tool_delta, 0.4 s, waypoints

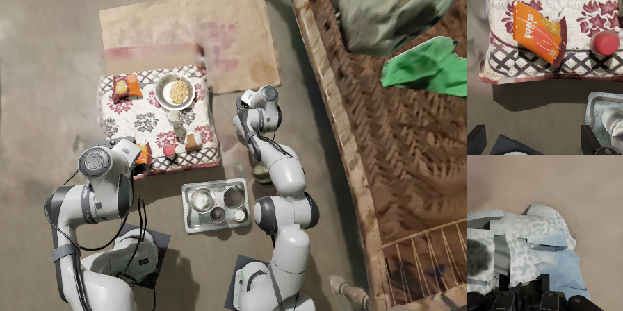R 280 1304 379, -1 100 2, -15 -2 99, 21. L -220 985 64, 0 100 0, 98 0 21, 88. Camera 1386, 15 98 14, 99 -15 0

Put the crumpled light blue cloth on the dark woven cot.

R496491442502499498480 L500500500500500500500
